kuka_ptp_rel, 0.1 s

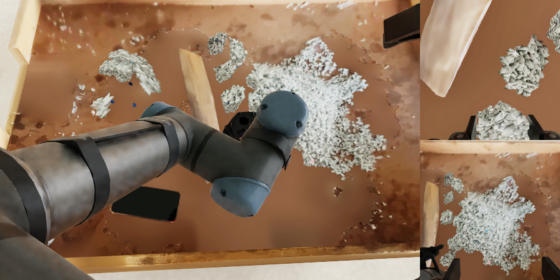R joints -71 -54 -112 -77 81 15, 380 -307 433, 49 0 -87, 1 -100 1, 88. L joints -124 -107 -120 -43 90 -60, 329 -135 30, 0 1 -100, 43 -90 -1, 58. Camera 67 6 767, 46 -6 -89, -7 -100 3

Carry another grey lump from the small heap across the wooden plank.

R: GRIP(87.6)
L: PTP_REL {A1 0.80, A2 1.86, A3 0.86, A4 -2.72, A5 0.01, A6 0.91}
L: GRIP(63.2)
